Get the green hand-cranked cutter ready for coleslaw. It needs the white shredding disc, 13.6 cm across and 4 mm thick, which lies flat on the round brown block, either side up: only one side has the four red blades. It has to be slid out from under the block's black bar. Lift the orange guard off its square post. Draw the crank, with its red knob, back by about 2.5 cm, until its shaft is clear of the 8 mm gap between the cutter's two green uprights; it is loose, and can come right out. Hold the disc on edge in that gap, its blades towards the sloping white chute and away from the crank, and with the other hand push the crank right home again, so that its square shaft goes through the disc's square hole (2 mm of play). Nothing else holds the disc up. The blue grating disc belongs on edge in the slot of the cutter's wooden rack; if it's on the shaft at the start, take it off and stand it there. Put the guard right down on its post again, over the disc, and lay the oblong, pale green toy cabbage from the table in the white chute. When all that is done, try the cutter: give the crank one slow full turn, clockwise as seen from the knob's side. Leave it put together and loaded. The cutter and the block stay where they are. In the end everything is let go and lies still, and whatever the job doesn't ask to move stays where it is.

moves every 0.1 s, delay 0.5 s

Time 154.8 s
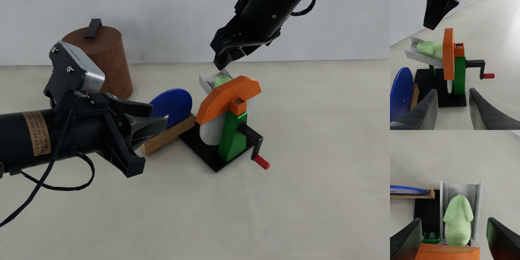C546 R518562355467587536574500567063 L485565323573536558562500422029

R514509473
R512513475499500500500
R513518473498500499500
R515524468
R512519476
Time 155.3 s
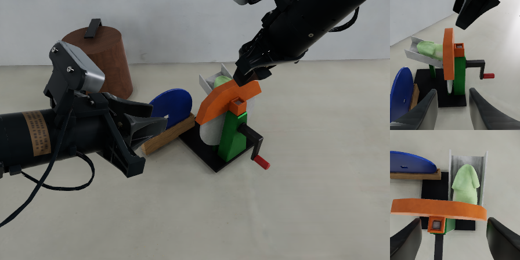C546 R525562342465586538574501567063 L485565323573536558562500422029

R509523480498501499500
R508528482497501499500
R508533480497501498500
R504538485497500498500
R501540492497500498500
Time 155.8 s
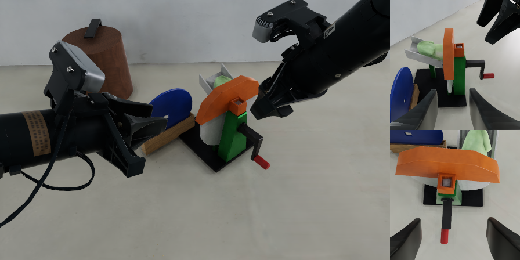C546 R530569330466587536574501568063 L485565323573536558562500422029

R498539496497500498500
R497536498497500498500
R497531498497500499500
R497526499
R498522498497500499500
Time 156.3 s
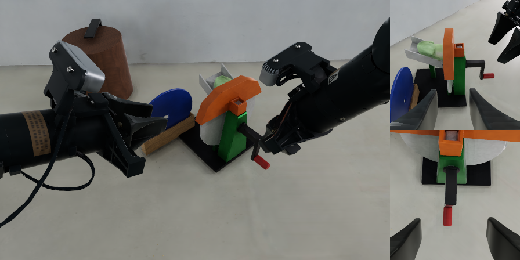C546 R534581324469589534574500567063 L485565323573536558562500422029

R499516497
R499514496
R499513497
R498513498
R498513498
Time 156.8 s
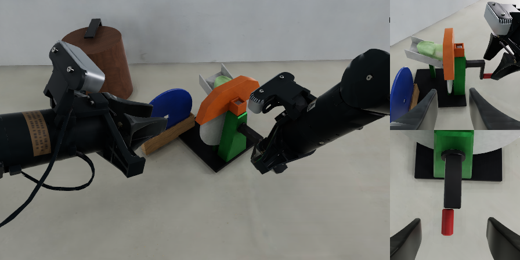C546 R532593325471590532574500567063 L485565323573536558562500422029

R498513497
R498512497
R499509497
R500507496
R501505495
